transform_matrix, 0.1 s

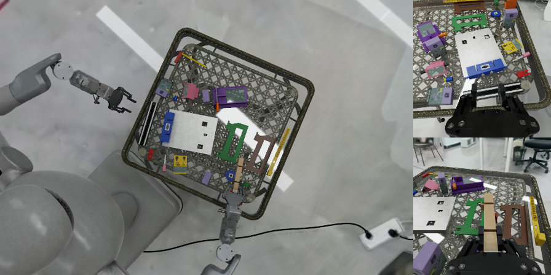R 467 -296 127, 81 54 -22, 55 -83 0, 18. L 388 187 194, 30 -79 -53, -95 -32 -5, 33. Camera 414 -191 1491, 7 7 -99, 71 -70 0
right matrix: 0.181 0.554 0.813 0.467 0.123 -0.832 0.540 -0.296 0.976 0.002 -0.219 0.127; gripper: 0.018
left matrix: 0.134 -0.946 0.296 0.388 -0.518 -0.322 -0.792 0.187 0.845 -0.047 -0.533 0.194; gripper: 0.033

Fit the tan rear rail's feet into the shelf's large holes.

right matrix: 0.142 0.587 0.797 0.472 0.124 -0.809 0.574 -0.273 0.982 0.017 -0.188 0.141; gripper: 0.000
left matrix: 0.085 -0.959 0.271 0.399 -0.543 -0.273 -0.794 0.180 0.835 -0.080 -0.544 0.205; gripper: 0.031
